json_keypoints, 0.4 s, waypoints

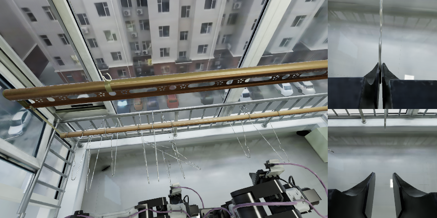R 158 -488 75, 88 6 -47, 6 -100 -2, 29. L 175 -96 -279, 87 20 -46, 19 -98 -8, 3. Camera -41 -64 859, 63 -1 -78, -5 -100 -3
{"right": {"points": [52.4, -495.4, 131.3, 156.4, -463.3, 75.2, 159.3, -512.3, 74.2]}, "left": {"points": [70.8, -119.8, -223.7, 176.7, -106.5, -279.7, 172.5, -84.5, -277.9]}}

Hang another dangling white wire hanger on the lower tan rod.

{"right": {"points": [52.4, -495.3, 131.4, 156.4, -462.7, 75.3, 159.4, -512.6, 74.2]}, "left": {"points": [41.9, -80.3, -196.7, 146.3, -71.2, -256.1, 142.6, -51.5, -256.1]}}
